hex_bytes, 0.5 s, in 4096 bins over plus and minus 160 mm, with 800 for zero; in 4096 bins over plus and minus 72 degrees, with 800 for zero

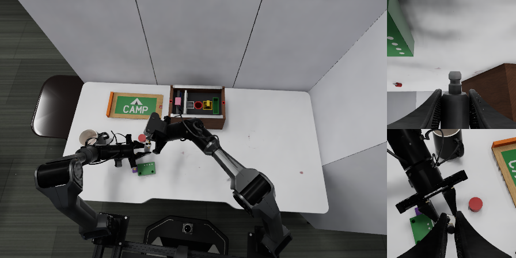R -163 777 283, -73 67 11, 23 9 97, 7. L -204 923 275, 79 57 23, -26 -4 97, 25. Camera 996, 0 93 38, 100 0 0

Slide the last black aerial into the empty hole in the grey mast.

7D6800840800800800FFF800800800800800800FED
